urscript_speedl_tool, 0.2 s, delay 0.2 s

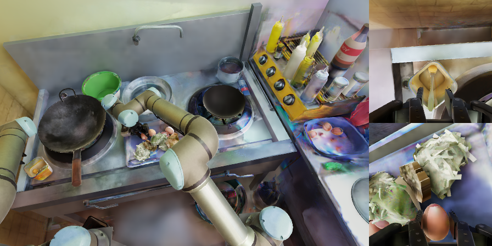R -250 1042 630, 35 94 -3, -94 35 6, 41. L -775 912 434, 0 100 -1, -12 1 99, 35. Camera 1085, -2 83 56, 100 2 0

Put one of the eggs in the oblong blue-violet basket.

speedl(in_tool([0.002, -0.018, -0.042, 0.00, 0.00, 0.00]), a=5) # right
rq_move(141) # right
speedl(in_tool([0.000, 0.000, 0.000, 0.00, 0.00, 0.00]), a=5) # left
rq_move(156) # left
